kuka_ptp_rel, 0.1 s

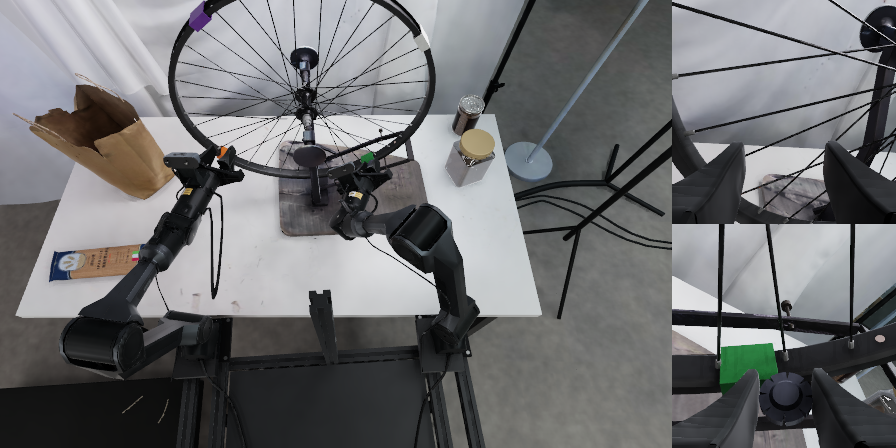R joints 48 114 -57 80 -66 -78, 418 -134 176, 92 -33 -22, -13 -77 62, 28. L joints -11 66 -34 16 -19 -27, 363 222 318, 96 -25 -14, -21 -95 21, 45. Camera -192 -48 1021, 46 1 -89, -2 -100 -2

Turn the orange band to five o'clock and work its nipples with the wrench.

R: GRIP(0.0)
L: PTP_REL {A1 -0.65, A2 -1.04, A3 -3.00, A4 2.14, A5 4.31, A6 1.50}
L: GRIP(45.8)
